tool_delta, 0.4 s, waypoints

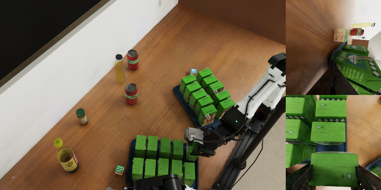R 202 1009 454, -56 82 8, 10 -2 99, 56. L -42 1082 326, 6 45 89, 5 -89 45, 0. Camera 1101, 0 82 58, 100 0 0

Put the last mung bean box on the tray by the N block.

R512495511500507503477 L490480503510495499500
